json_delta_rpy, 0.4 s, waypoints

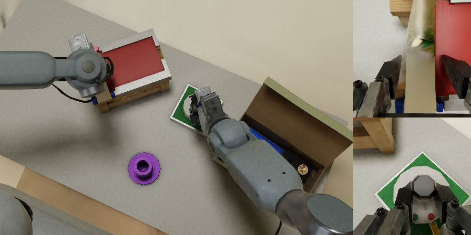R 497 -82 98, 39 42 -82, 72 -69 -1, 24. L 437 204 155, 22 20 -96, 69 -72 1, 51. Camera 140 -180 1380, 22 10 -97, 41 -91 0

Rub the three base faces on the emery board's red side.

{"right": {"position": {"x": 0.0, "y": -0.1, "z": 0.0}, "grip": 0.00}, "left": {"position": {"x": -3.6, "y": 1.8, "z": 20.9}, "rotation": {"roll": -0.1, "pitch": 0.4, "yaw": 0.0}, "grip": 0.52}}
